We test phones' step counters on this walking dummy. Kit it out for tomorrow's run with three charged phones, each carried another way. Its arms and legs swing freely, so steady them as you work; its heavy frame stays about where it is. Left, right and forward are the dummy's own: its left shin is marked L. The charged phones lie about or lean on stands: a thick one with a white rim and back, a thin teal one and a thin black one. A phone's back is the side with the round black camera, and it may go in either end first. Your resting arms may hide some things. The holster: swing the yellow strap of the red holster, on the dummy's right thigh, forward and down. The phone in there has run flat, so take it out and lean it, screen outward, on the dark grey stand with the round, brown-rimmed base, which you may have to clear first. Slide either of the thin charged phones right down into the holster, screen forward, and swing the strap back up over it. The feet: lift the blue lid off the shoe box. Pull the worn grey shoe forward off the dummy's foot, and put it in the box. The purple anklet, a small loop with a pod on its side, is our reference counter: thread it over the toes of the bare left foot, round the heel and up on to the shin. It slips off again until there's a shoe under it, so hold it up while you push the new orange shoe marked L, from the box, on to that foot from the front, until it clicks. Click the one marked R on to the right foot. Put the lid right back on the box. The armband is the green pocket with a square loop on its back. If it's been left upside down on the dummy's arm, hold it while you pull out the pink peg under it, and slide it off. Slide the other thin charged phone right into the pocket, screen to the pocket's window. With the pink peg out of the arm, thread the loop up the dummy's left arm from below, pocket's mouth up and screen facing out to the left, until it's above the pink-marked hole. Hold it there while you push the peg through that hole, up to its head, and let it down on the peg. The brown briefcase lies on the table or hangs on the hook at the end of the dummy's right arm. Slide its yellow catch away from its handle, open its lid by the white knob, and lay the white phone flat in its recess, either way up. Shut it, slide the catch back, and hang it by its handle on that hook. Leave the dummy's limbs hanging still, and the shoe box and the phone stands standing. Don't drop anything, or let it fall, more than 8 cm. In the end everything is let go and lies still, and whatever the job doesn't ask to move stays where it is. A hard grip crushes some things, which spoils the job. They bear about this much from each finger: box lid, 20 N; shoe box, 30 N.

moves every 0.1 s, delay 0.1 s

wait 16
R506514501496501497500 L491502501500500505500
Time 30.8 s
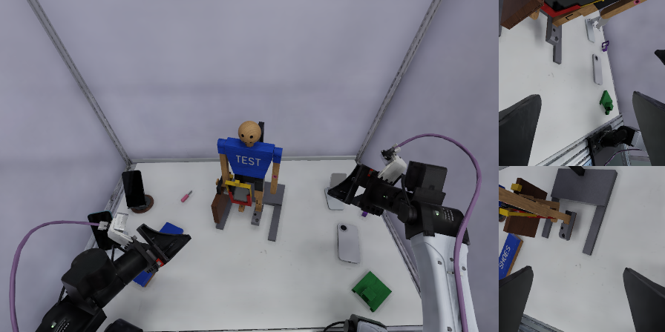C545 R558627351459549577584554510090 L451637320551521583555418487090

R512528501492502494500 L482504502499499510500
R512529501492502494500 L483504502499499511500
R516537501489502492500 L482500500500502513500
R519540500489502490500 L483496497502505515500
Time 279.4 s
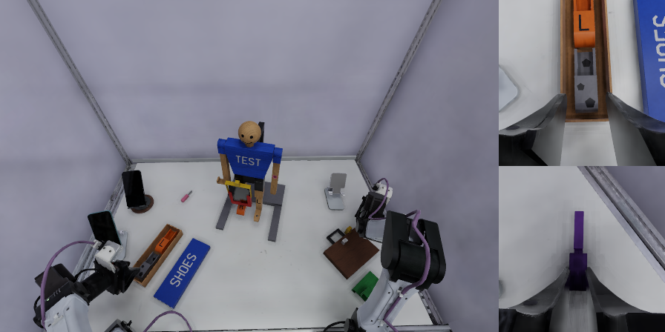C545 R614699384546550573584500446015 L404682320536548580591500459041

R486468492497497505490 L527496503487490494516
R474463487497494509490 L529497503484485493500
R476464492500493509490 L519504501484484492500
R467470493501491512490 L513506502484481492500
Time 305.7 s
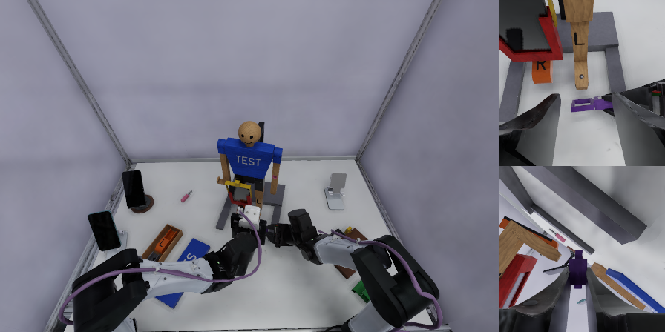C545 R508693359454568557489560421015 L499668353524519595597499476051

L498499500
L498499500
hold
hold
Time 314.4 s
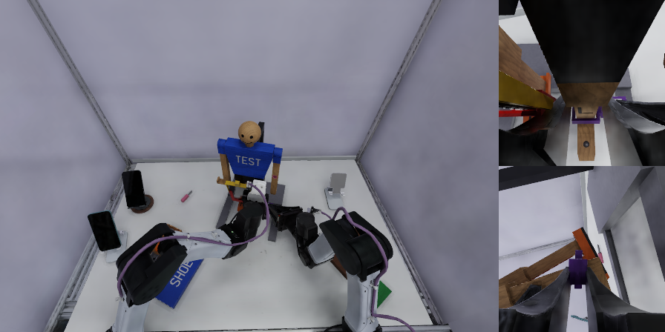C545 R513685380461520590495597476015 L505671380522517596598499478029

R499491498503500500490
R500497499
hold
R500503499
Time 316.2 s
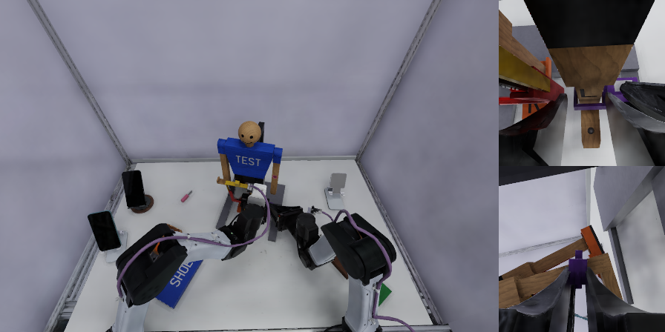C545 R513683379461518590496598479015 L503677377521525594597503477037

L506478506506501494500
L502476492506500494500
L498476477506500495500
L497478476505500496500
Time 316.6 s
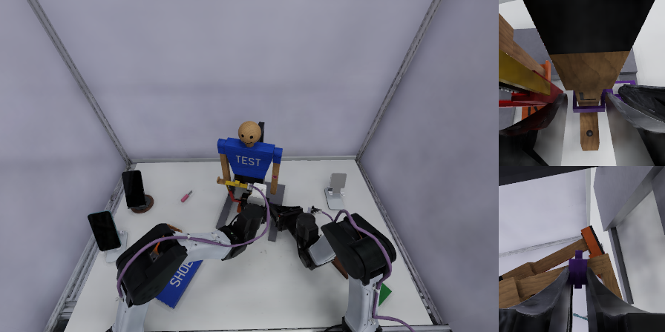C545 R513683379461518590496598479015 L503676377522523595597502477037

L485479472502501497505
L475477476501500496505
L469481478500500497500
L464487484498500498500
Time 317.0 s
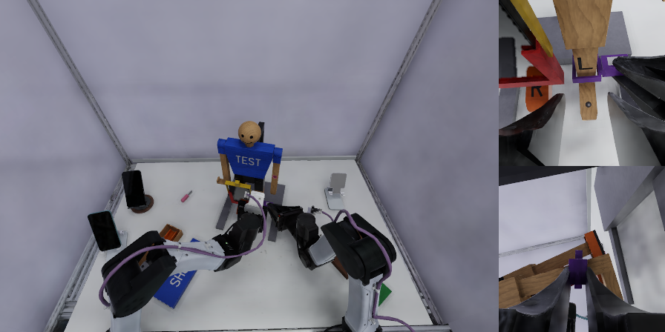C545 R513682380461518590495598479015 L500674368524524594597503475041

L460494489496501499500
L455503491493502501500
L451506491492503501500
L454506489491504501500
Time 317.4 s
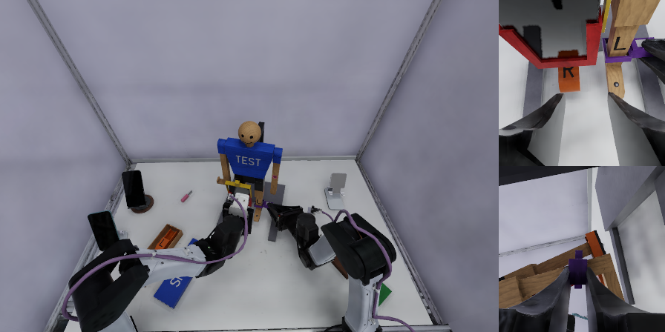C545 R513682380461517590495598479015 L488673364523527594597503475041

L457507487491505501500
L457509487490505502500
L457511486490506503500
L456513486490506504500
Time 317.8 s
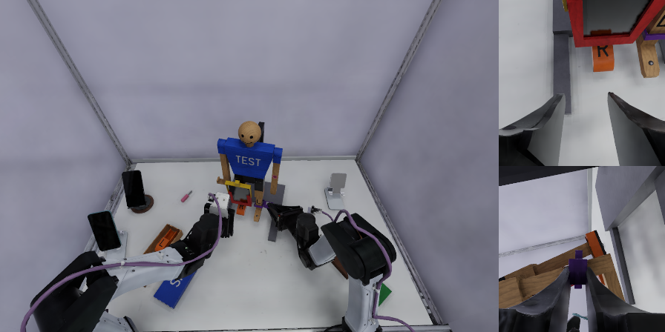C545 R513682380461517590495598479015 L474673361524533591597501474041

R499500497498500500490 L456514484490507504500
R499500494497500501490 L457515484489507504500
R499500491495500501490 L458515483489508505500
R498500488494500501490 L459516482489508505500
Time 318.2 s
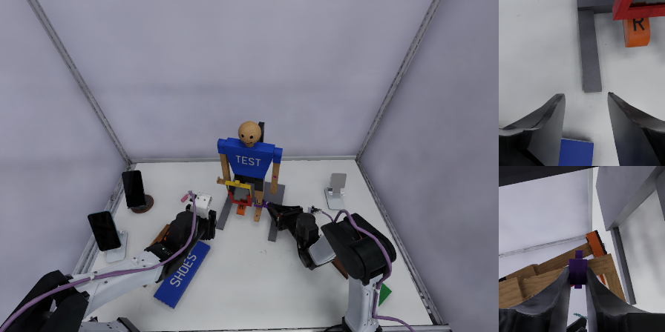C545 R513682380460517590494598479015 L459675359525541588596501473041

R498500486493500501490 L459518480489508505500
R499502484492500500490 L459519479488509505500
R499504483491500500490 L459519479488509505500
R499505482491500500490 L460518479488509504500
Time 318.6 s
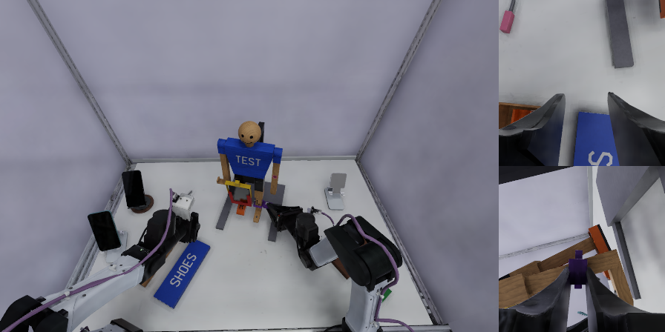C545 R512680378460520590493597475015 L444677356525549583596502471041

R498505482490500500490 L462519478488510504500
R499507485492500500490 L463520477488510503500
R500508488493500500490 L466519477488510503500
R501508490495500499490 L473515478490510502500
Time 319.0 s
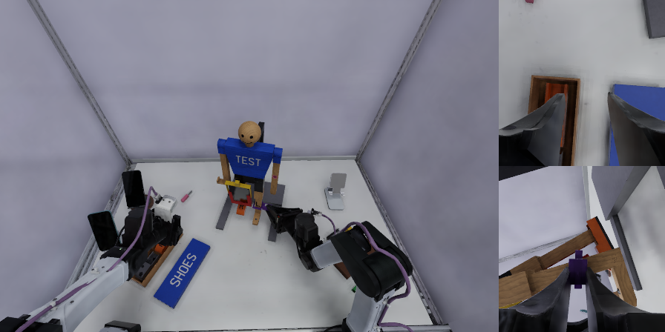C545 R511680375461524589491595471015 L429681352524558578595502469041

R501508491496499499490 L480511481492510501500
R501508491496499498490 L492504487495510500500
R501508491496499498490 L494500491497509500500
R501506492497499499490 L495498494498508499500
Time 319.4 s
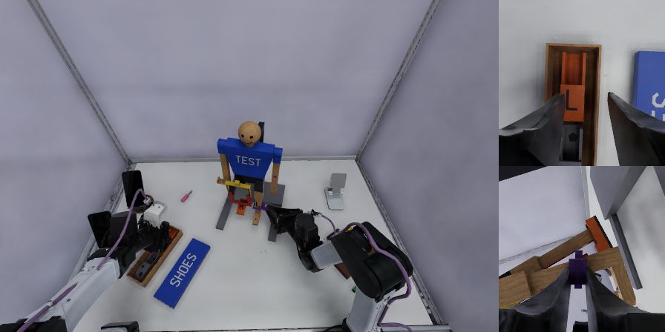C545 R511680374461525588491595469015 L421685347526566571594502465041

R501504495 L492496496498506499500
R500502498 L492496497498505499500
L495498497498505499500
L496499497498505499500
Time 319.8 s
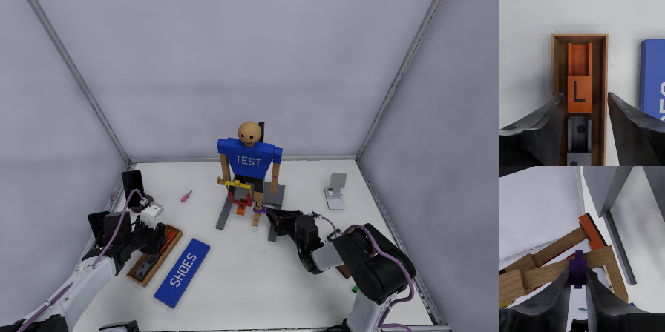C545 R512681373460527588492594467015 L417685346527567569593502462041

L495499497498504498500
L495498497498504498500
L497497498499503498500
L501496499499504498500
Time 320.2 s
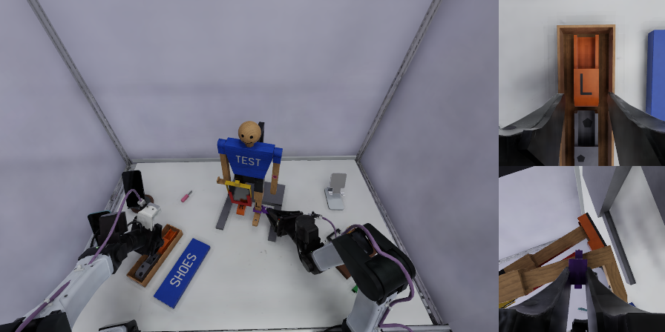C545 R512682373460527588492594467015 L414686345527569568592502461041

L503496499500504498500
L503496500500503497500
L503496500500502497500
L503496500500502497500
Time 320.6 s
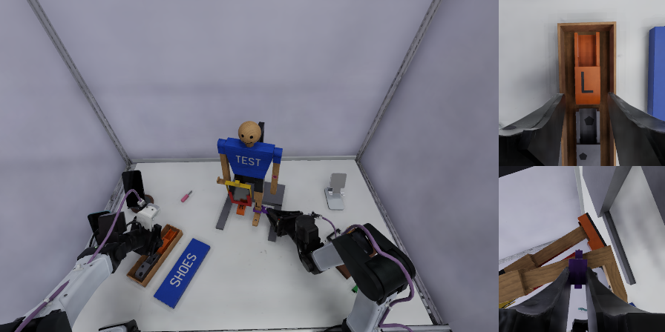C545 R512682373460527588492594467015 L414686344527569567592502460041

L503496500500502498500
L502497501
hold
hold
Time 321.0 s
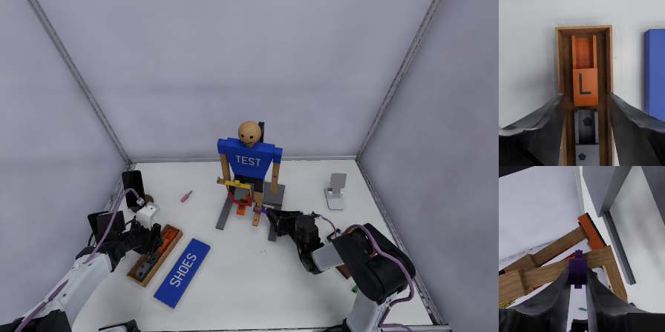C545 R512682373460527588492594467015 L415685345530568567591500459041

hold
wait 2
L500510501
L500517503
L500522503500499500500
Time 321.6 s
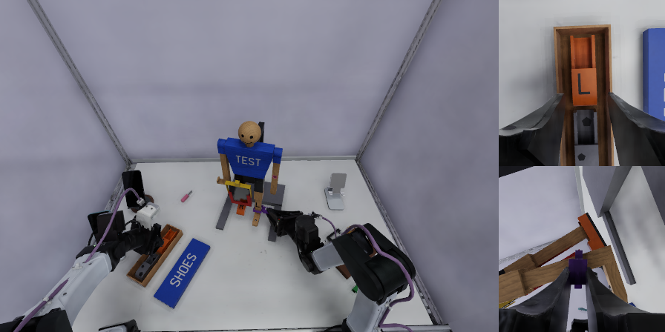C545 R512682373460527588492594467015 L415686345530569566591500458041

L500524502
L500522500
L500518501
L500515501
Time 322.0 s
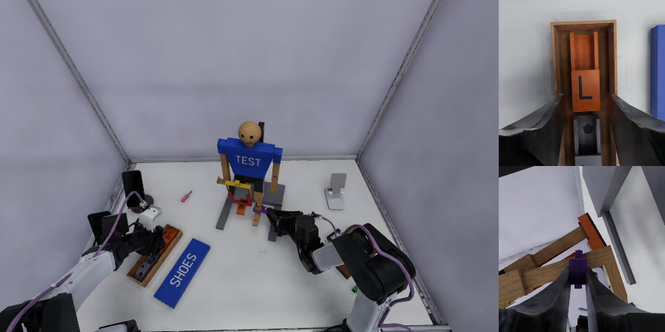C545 R512682373460527588492594467015 L415692345531570565591499458041

L500511500
L501511499
L501513498
L501516497
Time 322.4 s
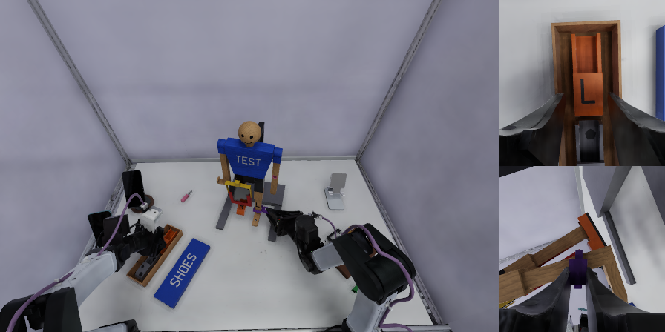C545 R512682373460527588492594467015 L415693346530569566591500458041

L501515496
L501511497
L501507498
L501506497
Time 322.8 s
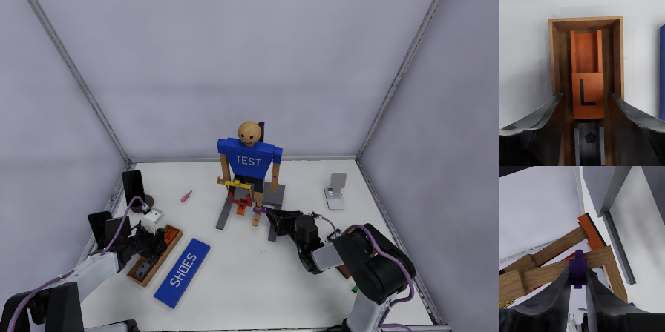C545 R512682373460527588492594467015 L415696346530569566591500458041

L501507496
L501507495
L501506496
L500503499
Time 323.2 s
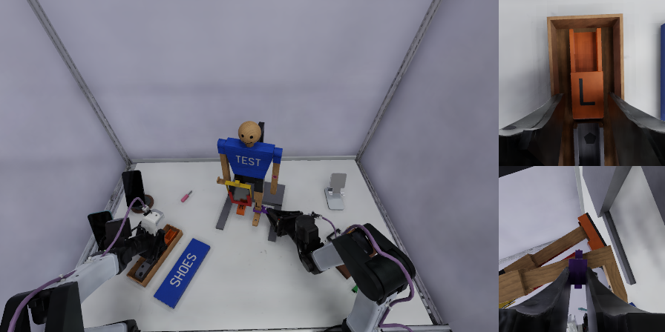C545 R512682373460527588492594467015 L415697345530569566591500458041

hold
hold
hold
L500502499499499500460
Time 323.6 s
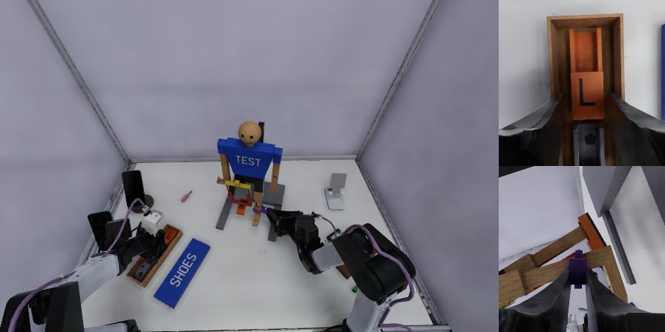C545 R512682373460527588492594467015 L415697346530568567591500459041

L499502498499499500460
L499502498499499500471
L499502498499499500471
L500502498499499500471
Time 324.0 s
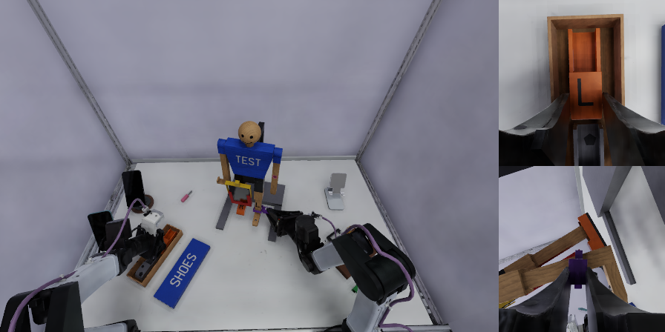C545 R512682373460527588492594467015 L415697346530568567591500459031

L500501498
L499502498
L499501498
L499501498
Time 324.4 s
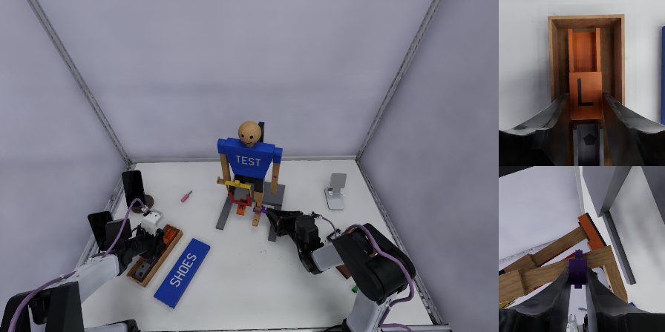C545 R512681373460527588492594467015 L415697346530568567592500460031

L500501498
L500501498
L500501498
L499501498
L499501498
L499501498
L500501498
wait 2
L500487499
L500472499
L510461496
L519451500502499500490
L532455500504497499490
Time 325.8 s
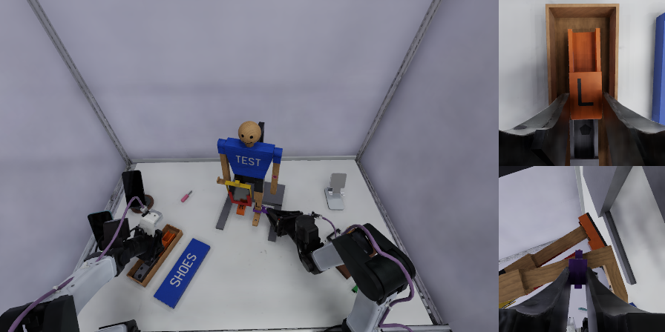C545 R512681373460527588492594467015 L415693342528571565592499461031

L539466497504495498490
L541475495503492497490
L529481499502491497490
L529486499502490497490
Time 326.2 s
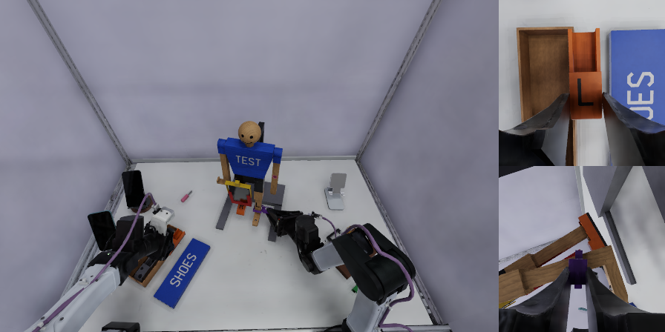C545 R512681373460527588492594467015 L428685339528570566592502460031

L530489498502489497490
L538487496503489497490
L533486499504490496490
L530488500505488495490
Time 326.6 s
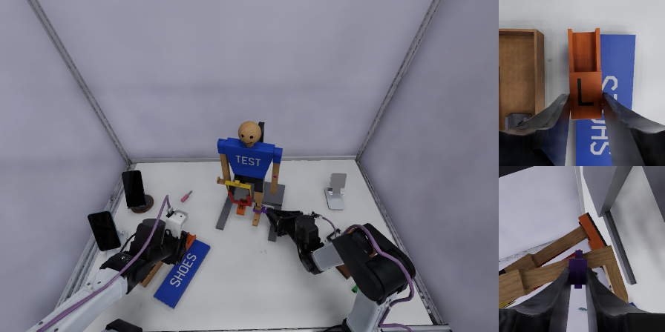C545 R512681373460527588492594467015 L440685335525572565593502463031

L531490501505487495490
L539492500505487495490
L535493502505490495490
L534493505506488494490
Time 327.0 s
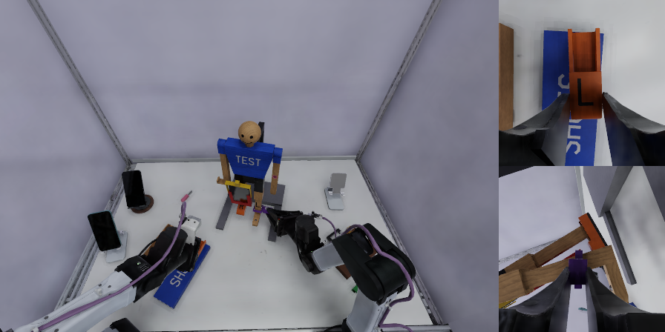C545 R511681373460527588492594467015 L449687330520573565594503467031

L537490508507487493490
L546491507508487492490
L544486510509490491490
L545485512510488489490
